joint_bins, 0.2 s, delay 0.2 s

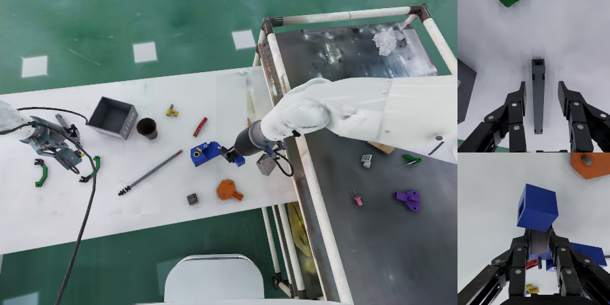R joints 96 -69 -106 74 -107 -43 -78, 378 -42 77, 10 29 -95, -75 65 12, 23. L joints -78 52 69 -35 118 42 49, 437 518 36, 25 21 -95, -62 78 1, 38. Camera 138 0 809, 32 -6 -95, -2 -100 5

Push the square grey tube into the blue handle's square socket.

128 128 128 128 128 128 128 0 128 132 126 139 123 125 138 100
